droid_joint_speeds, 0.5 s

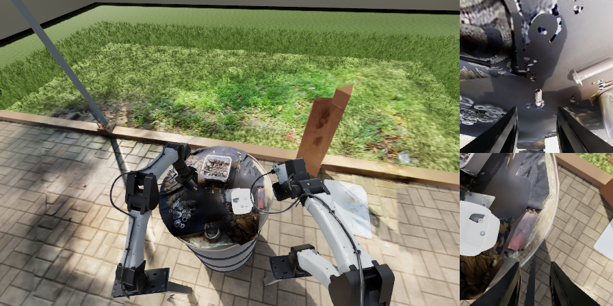R joints 4 63 54 -52 -6 -10, 264 -272 175, 47 14 -87, 28 -96 0, 30. L joints -18 142 122 -80 20 -63, 397 120 35, -27 -27 -93, 73 -69 -1, 41. Camera -84 -56 877, 63 -3 -78, -9 -100 -3

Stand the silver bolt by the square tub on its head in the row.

[-0.01, 0.00, 0.00, -0.01, -0.01, -0.01, 0.68, 0.00, 0.01, -0.04, 0.06, 0.00, 0.00, 0.59]
